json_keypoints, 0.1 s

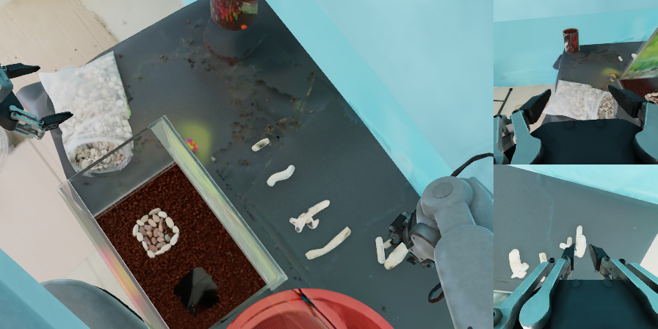R 468 -278 35, 0 0 -100, -11 -99 0, 30. L 299 335 137, 79 -20 -58, -25 -97 0, 100. Camera 145 -198 1096, 25 20 -95, 63 -78 0
{"right": {"points": [468.1, -277.8, 155.2, 471.1, -253.0, 35.2, 465.6, -302.8, 35.2]}, "left": {"points": [204.4, 359.8, 206.8, 284.0, 277.1, 137.1, 314.2, 393.6, 137.3]}}

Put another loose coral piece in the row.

{"right": {"points": [469.2, -279.4, 146.4, 472.3, -254.8, 26.3, 466.7, -304.9, 26.5]}}
